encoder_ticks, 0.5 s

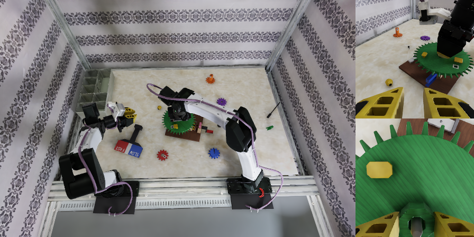R joints 50 119 103 -63 11 42, 314 14 113, 27 3 -96, 11 -99 0, 30. L joints 18 74 35 -5 74 42, 295 221 185, 46 -87 -20, -88 -47 1, 17. Camera -177 22 957, 50 0 -87, -2 -100 -1
2617,3400,3225,1329,2170,2522,30,2254,2885,2447,1990,2886,2522,17

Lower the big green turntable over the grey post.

2618,3406,3213,1345,2174,2516,18,2254,2885,2447,1990,2886,2522,17
